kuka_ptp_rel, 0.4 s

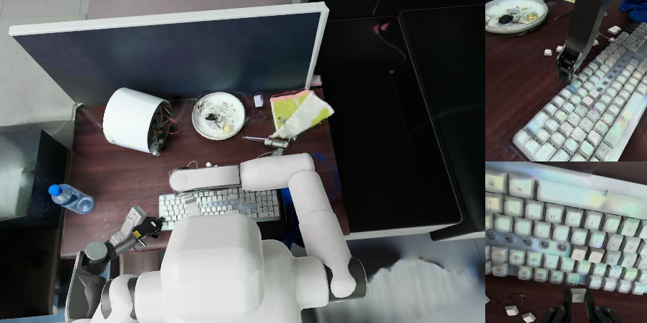R joints 70 -3 -97 -82 -31 -11 79, 335 136 50, 20 4 -98, -18 98 1, 15. L joints 54 34 -22 -118 -10 8 -48, 245 250 33, 50 -57 -65, -76 -65 0, 0. Camera 5 -33 1188, 35 -2 -94, -9 -100 -2

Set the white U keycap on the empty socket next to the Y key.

R: PTP_REL {A1 1.74, A2 2.07, A3 -2.88, A4 -6.52, A5 2.02, A6 8.35, A7 0.09}
R: GRIP(10.3)
